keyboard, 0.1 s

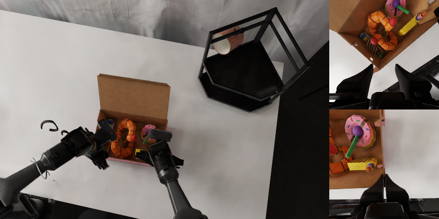R -17 1179 143, 0 100 -1, 99 0 -16, 5. L -232 1123 177, 6 100 6, 60 1 -80, 60. Camera 1272, 0 96 28, 100 0 0

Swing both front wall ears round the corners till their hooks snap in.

R> x5 L> a1 r1 w1 q4
